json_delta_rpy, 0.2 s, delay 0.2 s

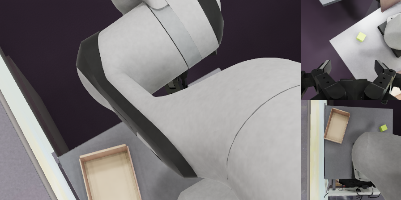R 255 -30 194, -23 -21 -95, -84 54 8, 85. Camera 27 163 960, 26 -14 -96, -47 -88 0

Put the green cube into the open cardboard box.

{"arm": {"position": {"x": -14.2, "y": -6.9, "z": -25.0}, "rotation": {"roll": -3.4, "pitch": 1.6, "yaw": -6.6}}}
